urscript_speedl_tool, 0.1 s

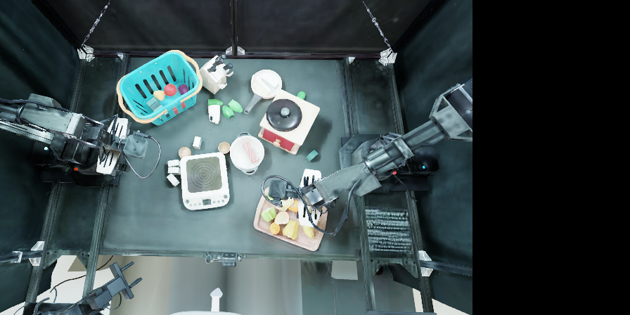R 194 785 82, 0 100 0, -18 0 -98, 57. L -305 725 209, 25 97 -5, 19 0 98, 63. Camera 876, -1 96 27, 100 1 0

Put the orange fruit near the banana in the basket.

speedl(in_tool([0.004, 0.016, 0.070, 0.00, 0.00, 0.00]), a=5) # right
rq_move(29) # right
speedl(in_tool([0.000, 0.000, 0.000, 0.00, 0.00, 0.00]), a=5) # left
rq_move(0) # left
